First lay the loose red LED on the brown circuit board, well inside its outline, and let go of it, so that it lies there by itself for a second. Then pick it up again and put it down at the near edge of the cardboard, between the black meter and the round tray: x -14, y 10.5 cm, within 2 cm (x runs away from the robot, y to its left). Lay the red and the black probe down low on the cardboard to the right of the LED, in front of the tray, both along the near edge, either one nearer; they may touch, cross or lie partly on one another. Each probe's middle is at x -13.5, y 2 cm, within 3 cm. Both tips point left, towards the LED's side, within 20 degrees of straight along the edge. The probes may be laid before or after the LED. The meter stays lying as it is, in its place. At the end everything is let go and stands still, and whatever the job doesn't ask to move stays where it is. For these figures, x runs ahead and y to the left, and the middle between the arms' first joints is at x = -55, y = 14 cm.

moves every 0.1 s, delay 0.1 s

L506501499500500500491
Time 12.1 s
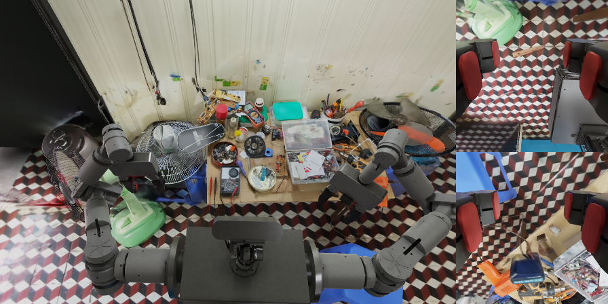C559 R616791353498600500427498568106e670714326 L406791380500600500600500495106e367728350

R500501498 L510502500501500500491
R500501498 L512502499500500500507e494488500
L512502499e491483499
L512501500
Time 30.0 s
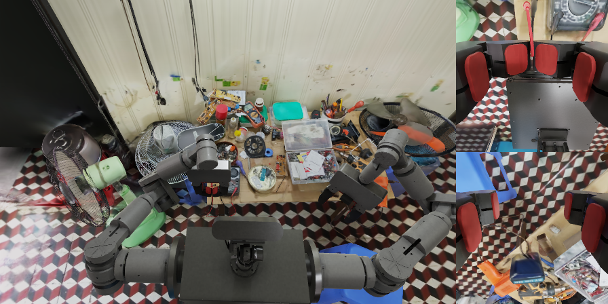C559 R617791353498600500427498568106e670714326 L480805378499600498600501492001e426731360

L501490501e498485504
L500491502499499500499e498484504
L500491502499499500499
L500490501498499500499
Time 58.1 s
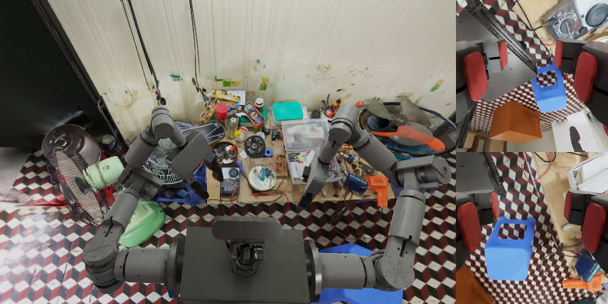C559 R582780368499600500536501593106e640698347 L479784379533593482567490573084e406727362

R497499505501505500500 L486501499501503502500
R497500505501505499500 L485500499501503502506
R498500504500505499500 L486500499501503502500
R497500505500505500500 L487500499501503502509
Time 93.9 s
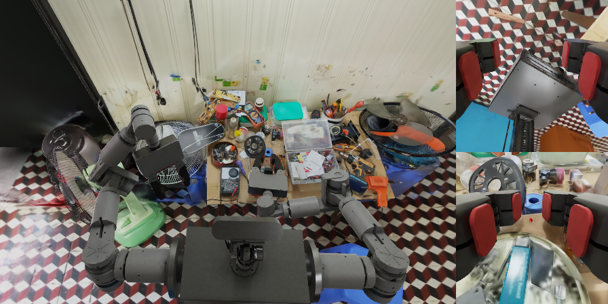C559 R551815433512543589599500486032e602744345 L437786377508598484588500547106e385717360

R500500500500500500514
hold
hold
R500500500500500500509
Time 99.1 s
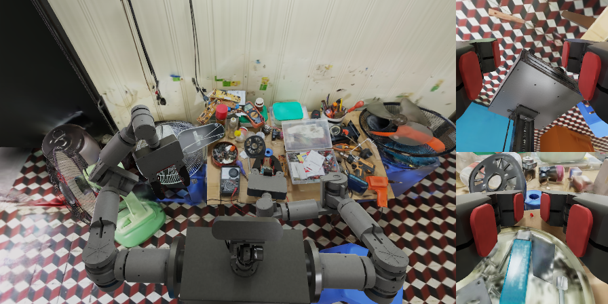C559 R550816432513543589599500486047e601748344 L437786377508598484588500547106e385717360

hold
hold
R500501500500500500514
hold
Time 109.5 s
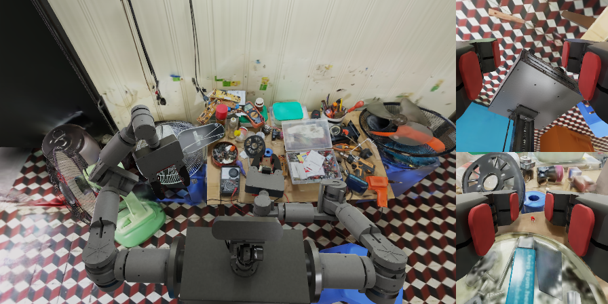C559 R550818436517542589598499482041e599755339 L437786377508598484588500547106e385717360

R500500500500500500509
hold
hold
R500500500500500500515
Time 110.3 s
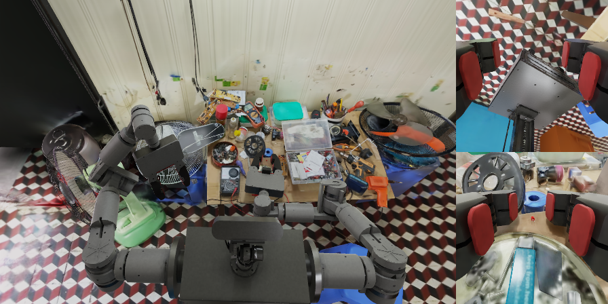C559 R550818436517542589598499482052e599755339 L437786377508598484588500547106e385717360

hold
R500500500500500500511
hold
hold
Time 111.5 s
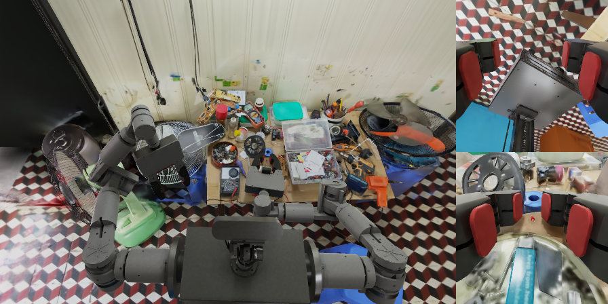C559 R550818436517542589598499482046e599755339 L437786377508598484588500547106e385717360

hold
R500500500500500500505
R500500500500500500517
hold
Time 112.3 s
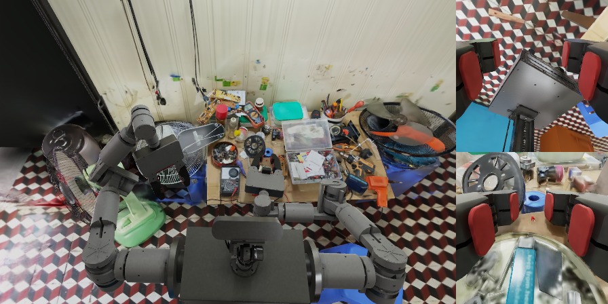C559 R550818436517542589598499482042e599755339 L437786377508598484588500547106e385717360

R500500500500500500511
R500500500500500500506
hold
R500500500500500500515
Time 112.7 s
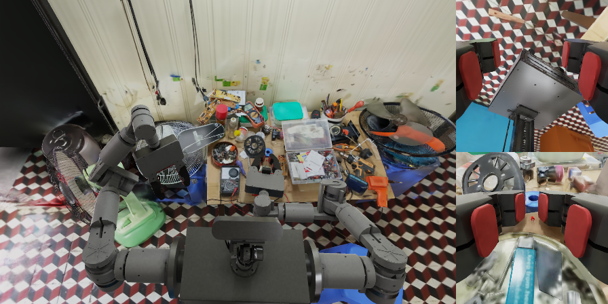C559 R550818436517542589598499482041e599755339 L437786377508598484588500547106e385717360

R500500500500500500506
hold
R500500500500500500515
R500500500500500500507
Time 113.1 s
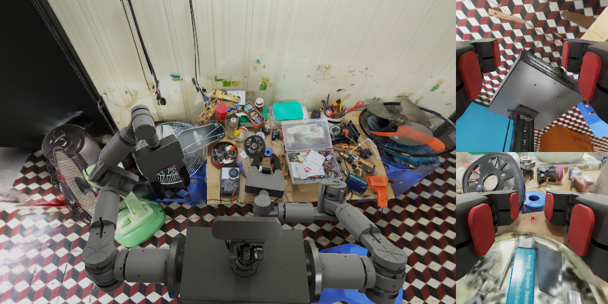C559 R550818436517542589598499482052e599755339 L437786377508598484588500547106e385717360

hold
R500500500500500500512
R500500500500500500509
hold
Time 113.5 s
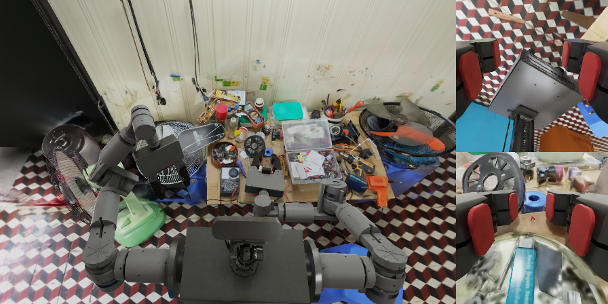C559 R550818436517542589598499482047e599755339 L437786377508598484588500547106e385717360

R500500500500500500507
R500500500500500500513
hold
R500500500500500500507
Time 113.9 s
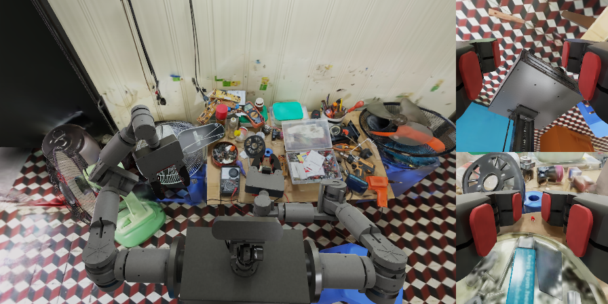C559 R550818436517542589598499482041e599755339 L437786377508598484588500547106e385717360

R500500500500500500512
hold
R500500499500500500508
R500500500500500500512
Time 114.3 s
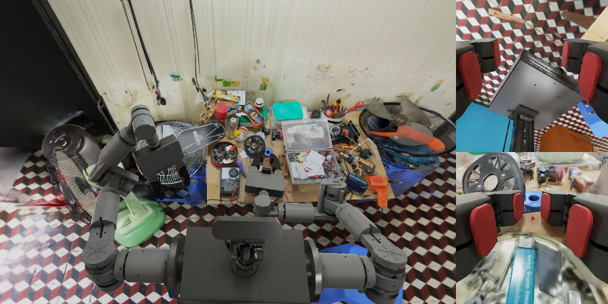C559 R550818436517542589598499482045e599755339 L437786377508598484588500547106e385717360

R500500500
R500500500500500500505
R500500500500500500511
hold
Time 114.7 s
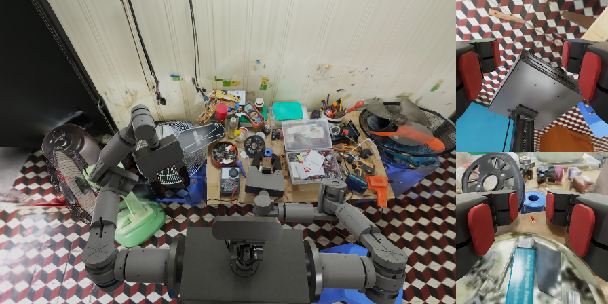C559 R551818436517542589598499482050e599755339 L437786377508598484588500547106e385717360

R500500500500500500507
R499500500500500500519
hold
hold
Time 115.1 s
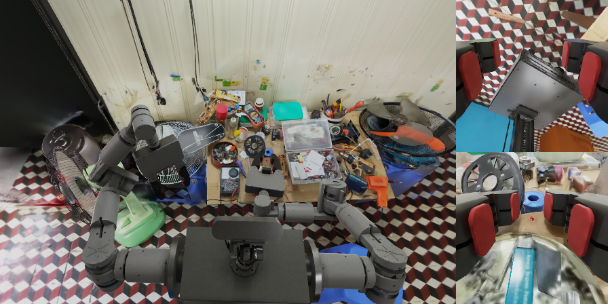C559 R551818436517542589598499482039e599755339 L437786377508598484588500547106e385717360

R500500500500500500513
hold
hold
R500500500500500500511
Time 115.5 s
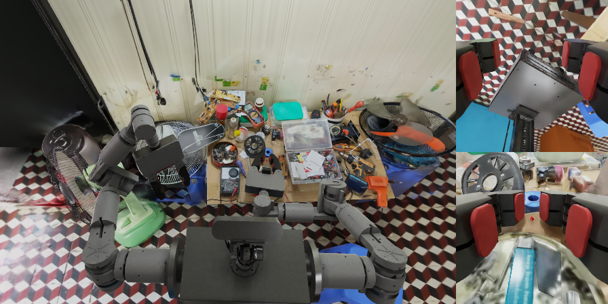C559 R551818436517542589598499482034e599755339 L437786377508598484588500547106e385717360

hold
hold
R500500500500500500511
R500500500500500500509
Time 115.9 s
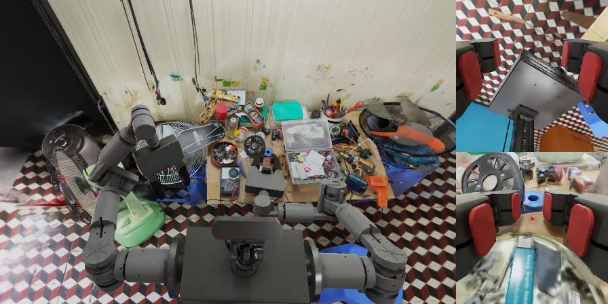C559 R551818436517542589598499482049e599755339 L437786377508598484588500547106e385717360

hold
R500500500500500500507
R500500500500500500514
hold
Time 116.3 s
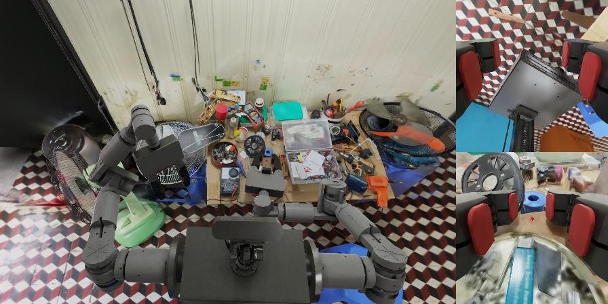C559 R551818436517542589598499482049e599755339 L437786377508598484588500547106e385717360

R500500499500500500507
R500500498500500500513
R500500498
R500499498500500501509
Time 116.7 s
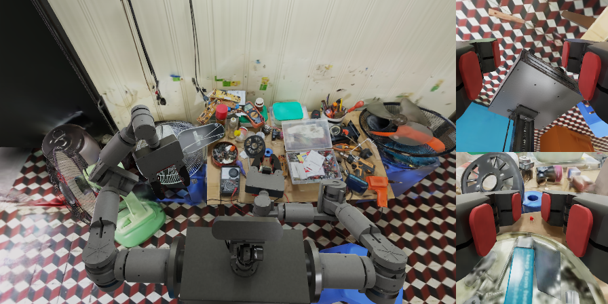C559 R551818436517542589598499481042e599755339 L437786377508598484588500547106e385717360

R500499498499501501507
R500499498
R500500497500501500512e500507495
R501500497e501508494
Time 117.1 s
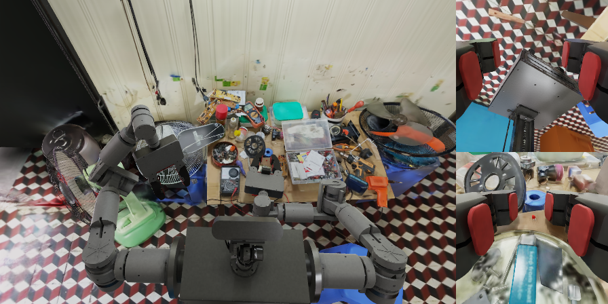C559 R550817434517543589598500481050e598755339 L437786377508598484588500547106e385717360

hold
R500500500500500500513
hold
R500500500500500500507
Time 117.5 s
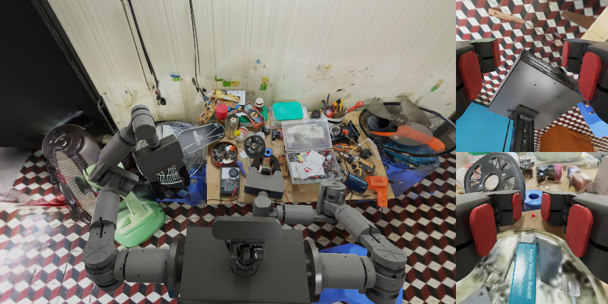C559 R550817434517542589598500481043e598757337 L437786377508598484588500547106e385717360

R500500500500500500510
hold
R500500500500500500507
R500500500500500500511
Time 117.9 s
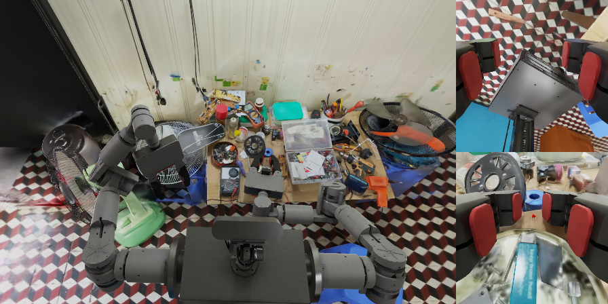C559 R550817434517542589598500481047e598757337 L437786377508598484588500547106e385717360

hold
R500500500500500500505
R500500500500500500517
hold
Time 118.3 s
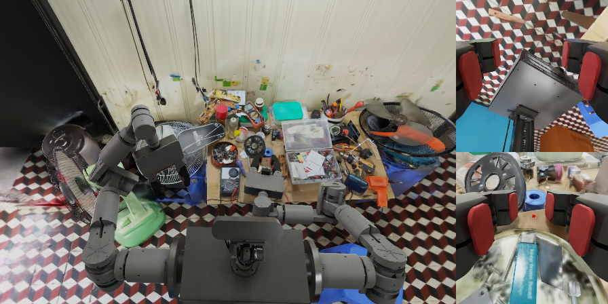C559 R550817434517542589598500481051e598757337 L437786377508598484588500547106e385717360

hold
R501500500500500500515
hold
hold
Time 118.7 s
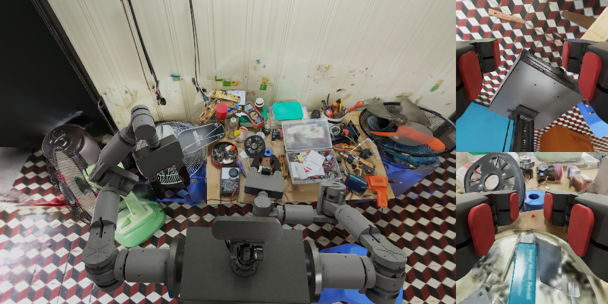C559 R550817434517542589598500481041e598757337 L437786377508598484588500547106e385717360

R500500500500500500510
hold
hold
R500500499500500500513
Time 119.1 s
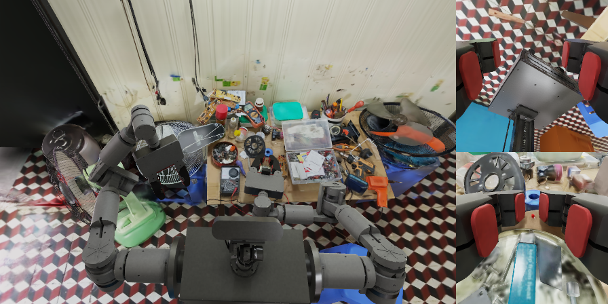C559 R550817434517542589598500481041e598757337 L437786377508598484588500547106e385717360

hold
hold
R500500500500500500512
R500500500500500500505
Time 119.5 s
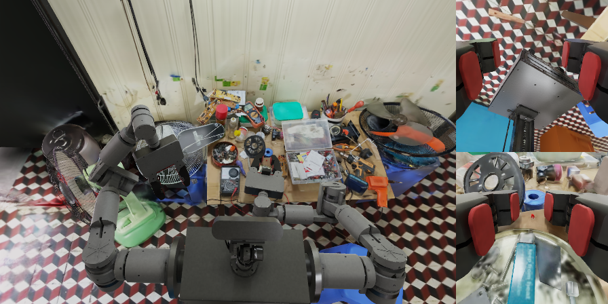C559 R550817434517542589598500481050e598757337 L437786377508598484588500547106e385717360

hold
R500501500500500500510
R500500500500500500510
hold
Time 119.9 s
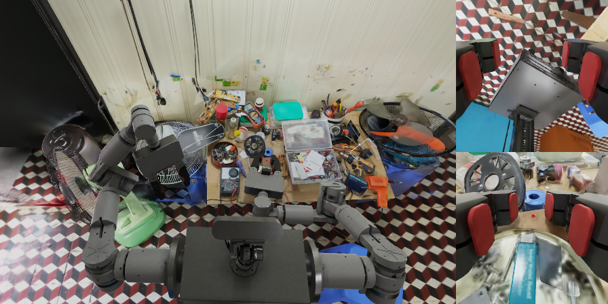C559 R550817434517542589598500481046e598757337 L437786377508598484588500547106e385717360

R500500500500500500507
R500500500500500500510
hold
R500500500500500500505
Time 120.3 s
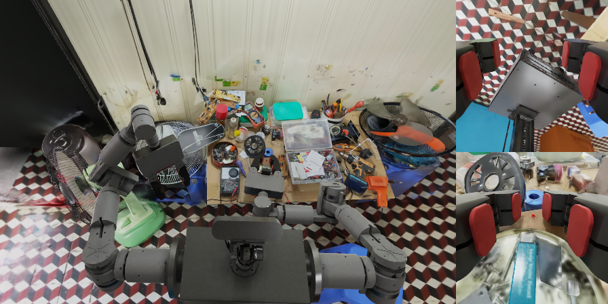C559 R550817434517542589598500481039e598757337 L437786377508598484588500547106e385717360

R500500500500500500514
hold
R500500500500500500505
R500500500500500500513
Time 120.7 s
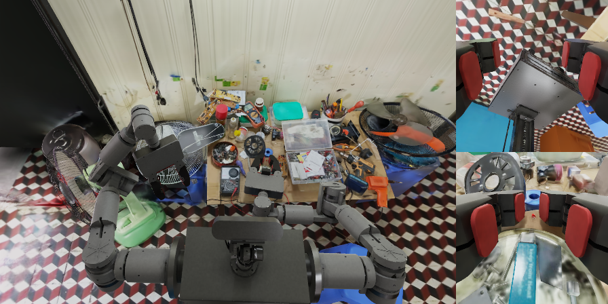C559 R550817434517542589598500481033e598757337 L437786377508598484588500547106e385717360

hold
hold
R500500500500500500513
hold
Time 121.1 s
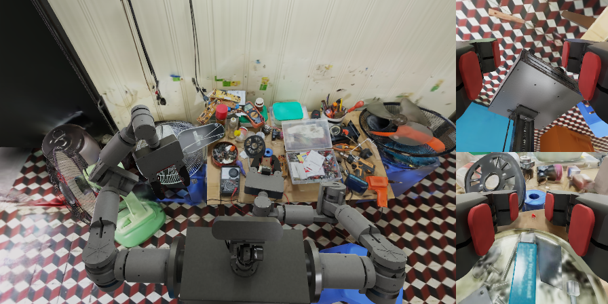C559 R550817434517542589598500481052e598757337 L437786377508598484588500547106e385717360

hold
R500500500500500500511
hold
hold
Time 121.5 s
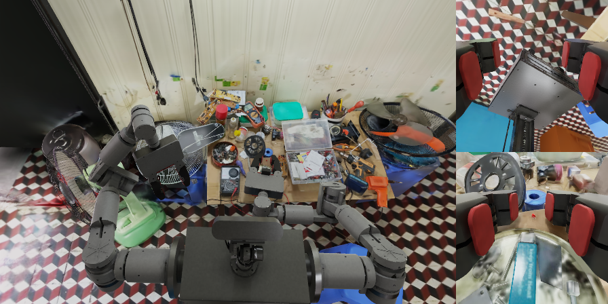C559 R550817434517542589598500481041e598757337 L437786377508598484588500547106e385717360

R500500500500500500516
hold
hold
R500500500500500500512
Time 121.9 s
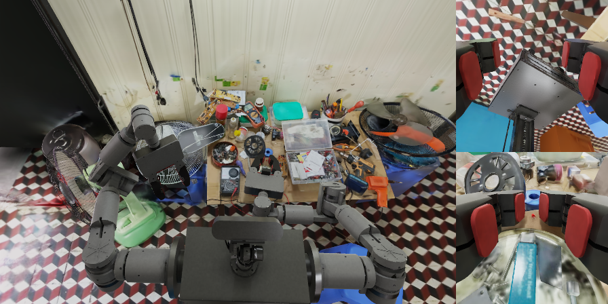C559 R550817434517542589598500481032e598757337 L437786377508598484588500547106e385717360

R500500500500500500506
hold
R500500500500500500514
R500500500500500500509
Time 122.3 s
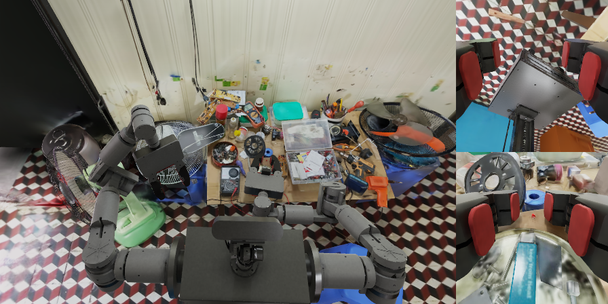C559 R550817434517542589598500481051e598757337 L437786377508598484588500547106e385717360

hold
R500500500500500500510
R500501500500500500508
hold
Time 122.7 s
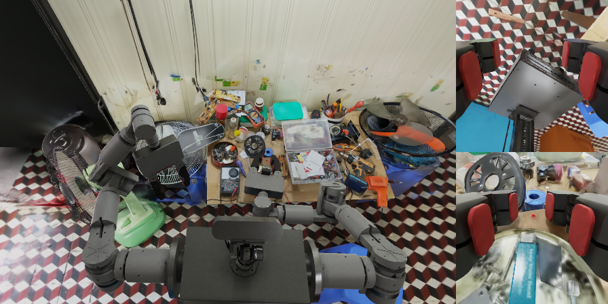C559 R550817434517542589598500481053e598757337 L437786377508598484588500547106e385717360

R500500500500500500508
hold
hold
R500500500500500500512
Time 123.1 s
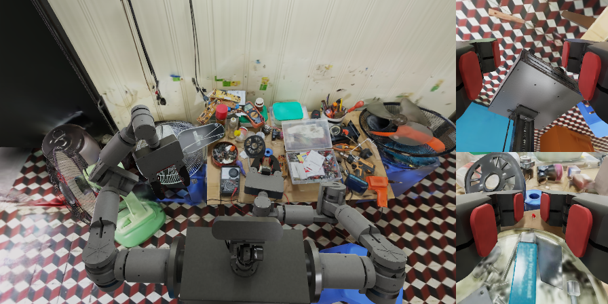C559 R550817434517542589598500481043e598757337 L437786377508598484588500547106e385717360

hold
hold
R500500500500500500509
hold
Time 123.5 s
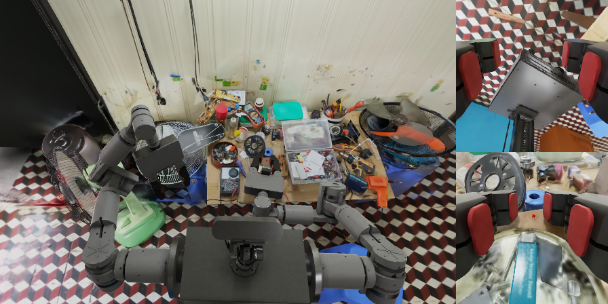C559 R550817434517542589598500481050e598757337 L437786377508598484588500547106e385717360

hold
R500500500500500500512
R501500500
R501500499
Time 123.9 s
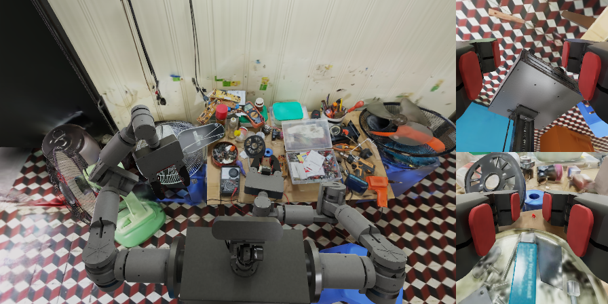C559 R550817434517542589598500481041e598757337 L437786377508598484588500547106e385717360

R502501498500500500514
hold
R500500500500500500507
hold
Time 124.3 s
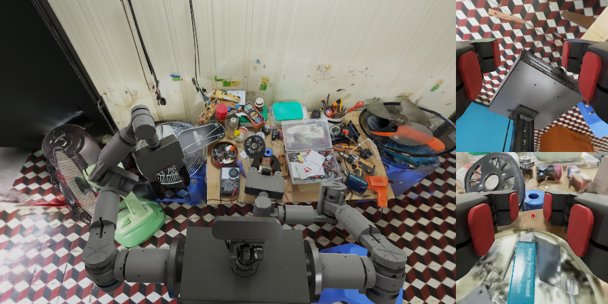C559 R550817433517542589598501481049e599757337 L437786377508598484588500547106e385717360

hold
R501500500500500500506
hold
hold
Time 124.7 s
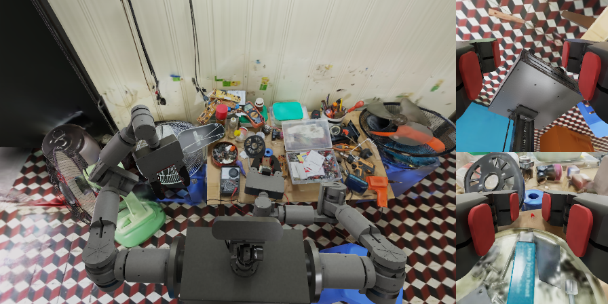C559 R550817433517542589598501481046e599757337 L437786377508598484588500547106e385717360

R500500500500500500505
hold
hold
hold
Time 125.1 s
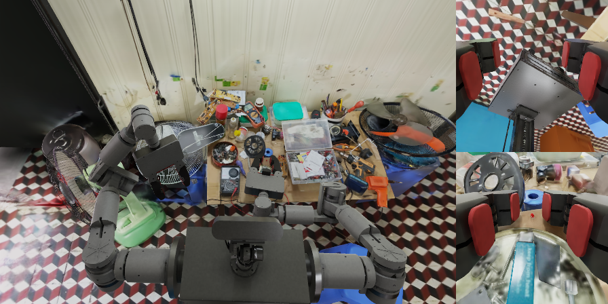C559 R550817433517542589598501481046e599757337 L437786377508598484588500547106e385717360

R500500500500500500505
hold
hold
hold
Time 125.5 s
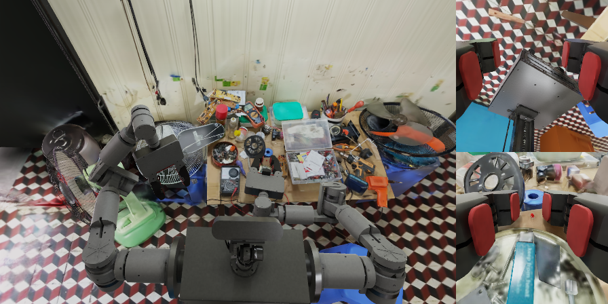C559 R550817433517542589598500481045e599757337 L437786377508598484588500547106e385717360

R500501500500500500508
hold
hold
R500500500500500500507
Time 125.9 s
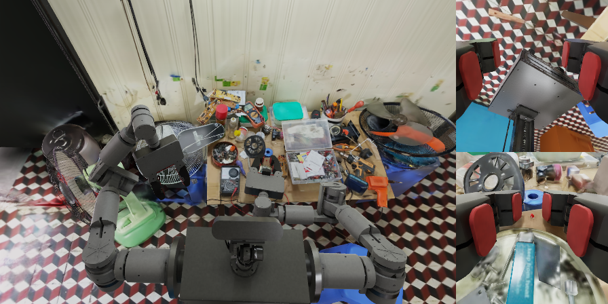C559 R550817434517542589598500481046e599757337 L437786377508598484588500547106e385717360

hold
hold
R501500500500500500507
hold
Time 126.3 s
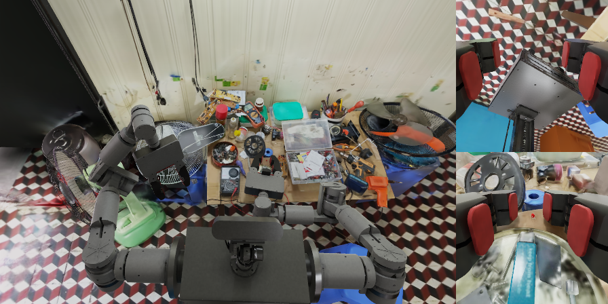C559 R550817433517542589598501481050e599757337 L437786377508598484588500547106e385717360

hold
R500500500500500500507
hold
hold
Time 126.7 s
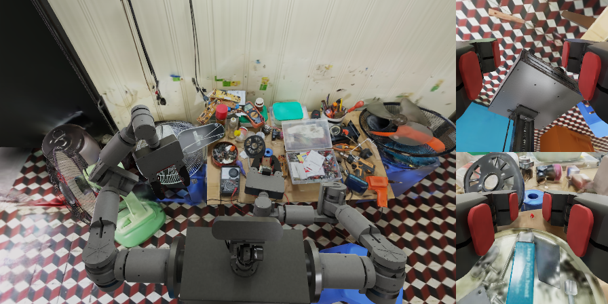C559 R550817433517542589598500481045e599757337 L437786377508598484588500547106e385717360

R500500500500500500506
hold
hold
R500500500500500500508
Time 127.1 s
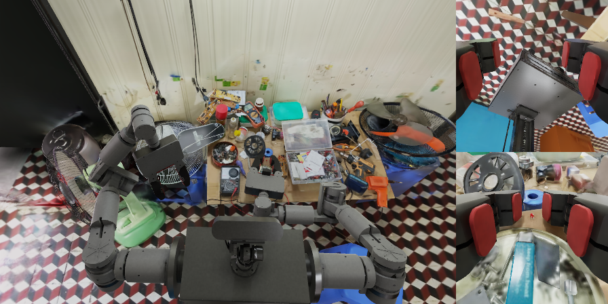C559 R550817433517542589598500481046e599757337 L437786377508598484588500547106e385717360

hold
hold
R500500500500500500509
hold
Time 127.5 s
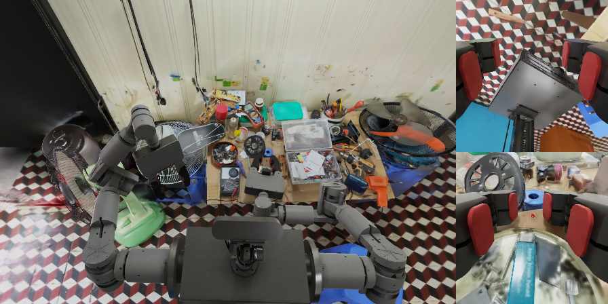C559 R550817433517542589598500481047e599757337 L437786377508598484588500547106e385717360

hold
R501500500500500500507
hold
hold
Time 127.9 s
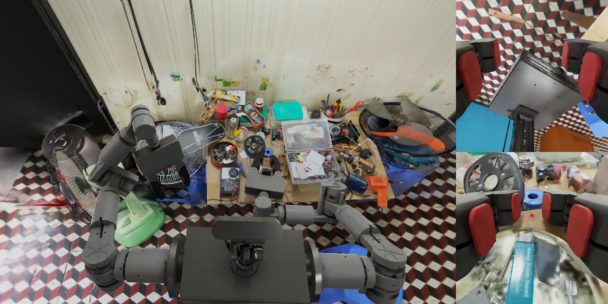C559 R550817433517542589598500481044e599757337 L437786377508598484588500547106e385717360

R500500500500500500506
hold
hold
R500500500500500500505
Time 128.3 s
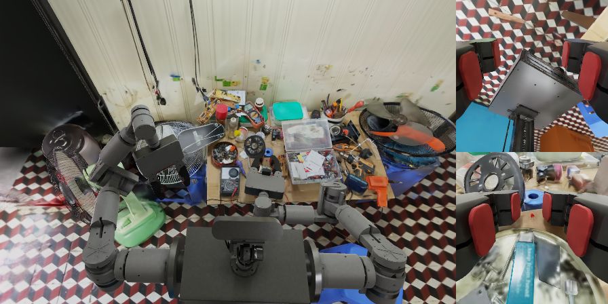C559 R550817433517542589598501481047e599757337 L437786377508598484588500547106e385717360

hold
hold
hold
R500500500500500500506
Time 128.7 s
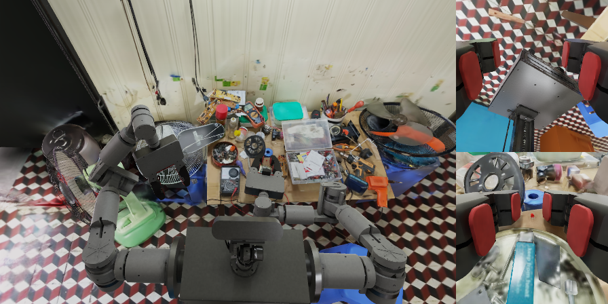C559 R550817433517542589598501481047e599757337 L437786377508598484588500547106e385717360

hold
hold
hold
R500501500500500500460
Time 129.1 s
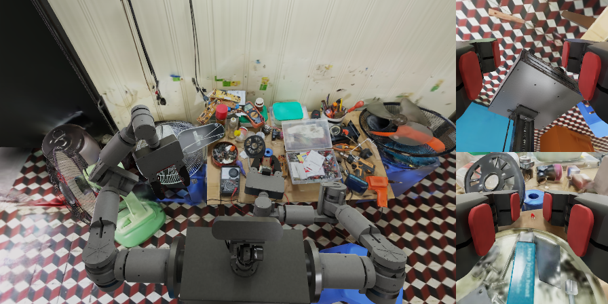C559 R550817433517542589598501481046e599757337 L437786377508598484588500547106e385717360

R500501500500500500460
R500501500500500500496
hold
hold
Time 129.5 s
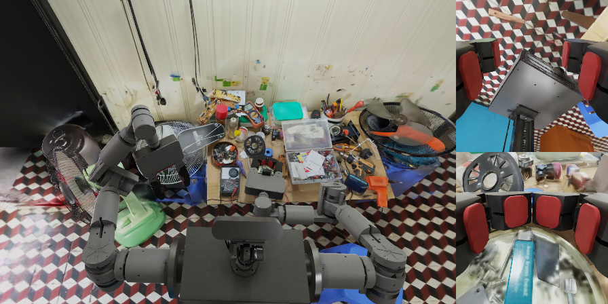C559 R551818433517543589598500481001e599757337 L437786377508598484588500547106e385717360

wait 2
R500494501
R500489500
R500490501500498497538
R500494502499496495538
R500498501499497497535
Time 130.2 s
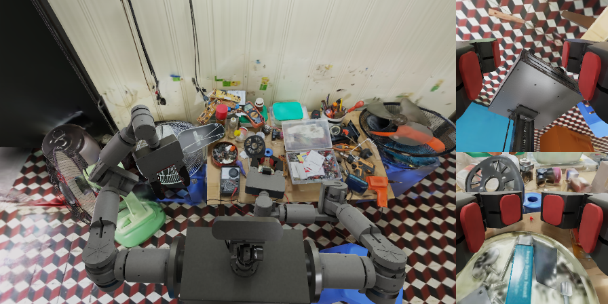C559 R551815433517543589598498482024e600756338 L437786377508598484588500547106e385717360

hold
R501500500500500500506
R500500500500500500524
hold
